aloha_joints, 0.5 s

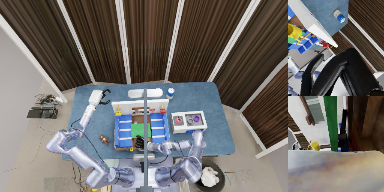R joints 48 -102 26 -110 10 39 62, 301 54 107, 86 51 6, -1 15 -99, 9, tips -15 97 115, -32 108 141, -31 77 88, -46 80 76, -61 81 63. L joints -50 -52 0 -92 70 74 -28, 504 232 377, 20 -87 -45, 78 -13 61, 52, tips 22 87 123, 42 131 141, 32 81 73, 48 82 65, 64 82 55. Camera -92 9 1389, 51 -2 -86, -3 -100 0
[-0.873, -0.903, 0.001, -1.604, 1.223, 1.294, -0.482, 0.49, 0.022, 0.087, 0.123, 0.042, 0.131, 0.141, 0.032, 0.081, 0.073, 0.048, 0.082, 0.065, 0.064, 0.082, 0.055, 0.835, -1.781, 0.448, -1.924, 0.169, 0.687, 1.077, 0.09, -0.015, 0.097, 0.115, -0.032, 0.108, 0.141, -0.031, 0.077, 0.088, -0.046, 0.080, 0.076, -0.061, 0.081, 0.063]

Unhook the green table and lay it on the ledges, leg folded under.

[-0.873, -0.903, 0.001, -1.604, 1.223, 1.294, -0.482, 0.52, 0.021, 0.088, 0.122, 0.042, 0.131, 0.141, 0.032, 0.081, 0.073, 0.048, 0.082, 0.065, 0.064, 0.082, 0.055, 0.874, -1.786, 0.437, -1.932, 0.197, 0.767, 1.071, 0.00, -0.016, 0.097, 0.115, -0.032, 0.107, 0.141, -0.031, 0.077, 0.088, -0.046, 0.080, 0.076, -0.061, 0.081, 0.063]
